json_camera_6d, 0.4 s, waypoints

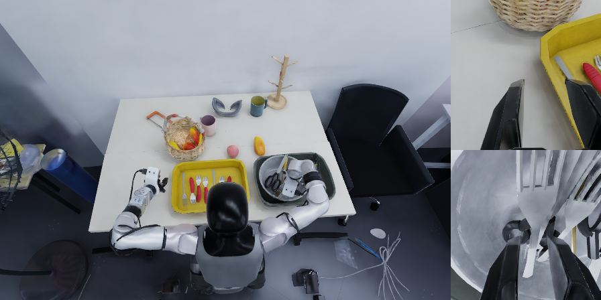R 299 149 1094, 13 47 88, -90 -31 30, 19. L -272 120 1061, 22 -34 91, 97 20 -15, 32. Camera 1071, 0 -55 -83
{"right": {"position": [0.299, 0.149, 1.094], "rotation": [-0.408, 0.829, -0.383, -0.904, -0.309, 0.295], "gripper": 0.019}, "left": {"position": [-0.272, 0.120, 1.061], "rotation": [0.132, -0.917, -0.377, 0.968, 0.202, -0.152], "gripper": 0.032}}

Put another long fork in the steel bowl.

{"right": {"position": [0.298, 0.148, 1.092], "rotation": [-0.408, 0.828, -0.385, -0.905, -0.309, 0.293], "gripper": 0.033}, "left": {"position": [-0.272, 0.120, 1.061], "rotation": [0.130, -0.918, -0.375, 0.968, 0.200, -0.153], "gripper": 0.032}}
